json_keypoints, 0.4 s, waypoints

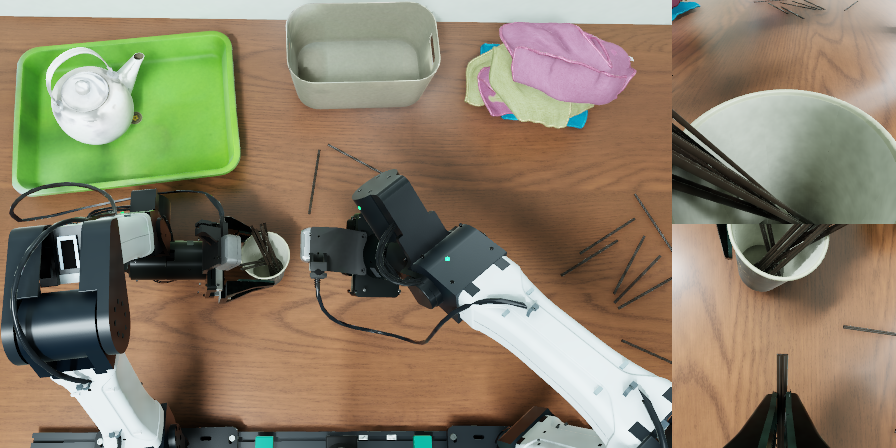R 258 3 153, 25 47 -85, 96 -5 26, 3. L 274 118 63, 6 -97 -23, -100 -6 0, 66. Camera 44 39 904, 33 -3 -94, -1 -100 3
{"right": {"points": [227.5, -52.8, 254.8, 246.7, 3.9, 150.2, 268.7, 2.8, 156.1]}, "left": {"points": [267.0, 234.4, 91.5, 231.2, 115.3, 63.3, 317.3, 120.6, 63.6]}}

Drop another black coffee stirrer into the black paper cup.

{"right": {"points": [215.3, -15.4, 283.1, 257.3, 62.1, 201.0, 275.2, 54.3, 205.2]}, "left": {"points": [266.8, 234.4, 91.5, 231.4, 115.3, 63.5, 316.7, 120.5, 63.6]}}
